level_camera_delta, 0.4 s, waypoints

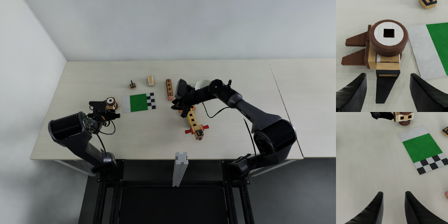R 28 710 429, -71 70 11, 21 5 98, 24. L -335 868 483, 2 69 72, 100 -1 -2, 51. Camera 934, 0 88 48, 100 0 0

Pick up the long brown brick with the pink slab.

R500500500500500500501 L504378580518496510499
